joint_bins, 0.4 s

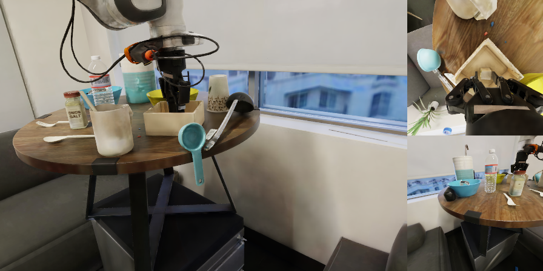R joints -25 6 9 -115 -2 123 8, 554 -167 43, 1 -1 -100, 39 92 -1, 47. Camera 62 -610 226, 76 55 -36, 57 -82 -5

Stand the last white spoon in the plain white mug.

132 110 129 132 136 91 146 133
